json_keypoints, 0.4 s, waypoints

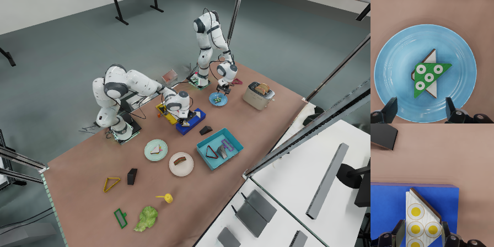R 328 -76 113, 1 0 -100, 1 -100 0, 50. L 321 465 99, -14 3 -99, -89 -44 11, 65. Camera 871 -572 1204, -40 38 -83, 68 73 0
{"right": {"points": [327.3, -76.1, 233.2, 327.7, -40.8, 113.2, 328.1, -111.2, 113.2]}, "left": {"points": [337.3, 461.7, 218.3, 282.9, 446.4, 104.2, 358.4, 483.9, 94.7]}}

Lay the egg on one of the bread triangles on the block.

{"right": {"points": [326.3, -77.2, 214.1, 326.0, -42.1, 94.0, 326.6, -112.8, 94.1]}, "left": {"points": [336.9, 461.9, 218.1, 283.1, 446.1, 103.8, 358.6, 483.8, 94.6]}}
